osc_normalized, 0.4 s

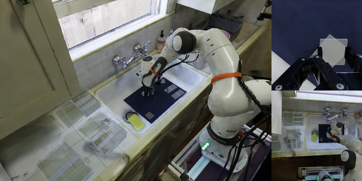R 604 -128 -161, 1 -2 -100, -76 65 -2, 45. Camera -49 565 868, 51 -46 -73, -67 -74 0

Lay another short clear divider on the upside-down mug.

[-0.056, -0.006, 0.123, 0.008, 0.008, -0.002, 0.87]
